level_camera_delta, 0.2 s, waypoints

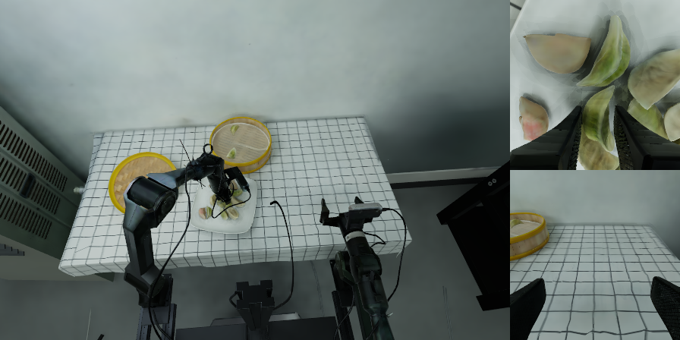R 257 758 376, -5 27 96, 100 -1 6, 99. L -135 891 473, 4 100 3, 47 1 -88, 28. Camera 916, -1 83 55, 100 2 0

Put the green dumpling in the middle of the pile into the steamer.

R500500500 L502504501500500499491
